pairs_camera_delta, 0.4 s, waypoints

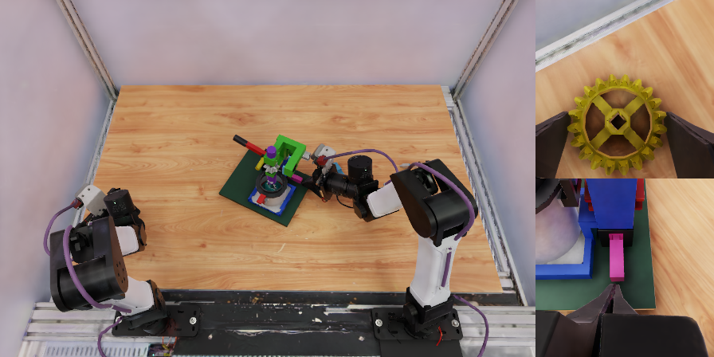R 107 13 1071, -80 -23 55, 51 -75 43, 0. L -435 124 1022, -74 -9 67, 50 -74 45, 87. Camera 954, -2 -52 -86

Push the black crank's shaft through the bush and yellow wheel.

R: position x=+1 y=-2 z=-1 rotation rx=+0.4 ry=+0.2 rz=+0.2 | L: position x=-2 y=-3 z=+1 rotation rx=+1.0 ry=-0.6 rz=-0.2 grip=+1
